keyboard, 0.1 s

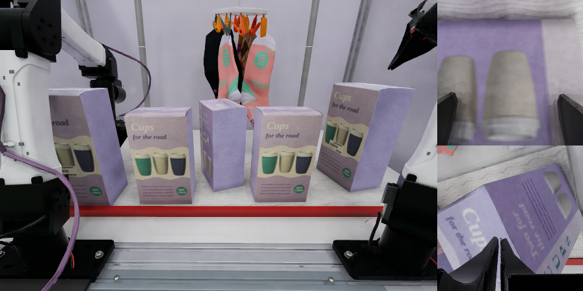R 444 9 551, -24 76 60, 85 46 -25, 2. L -322 236 499, 2 97 -26, 100 -2 0, 76. Camera 338, 0 39 92, 100 0 0

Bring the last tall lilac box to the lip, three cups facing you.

R> d3 f12 w9 k2 j1 L> d4 r5 w2 i1
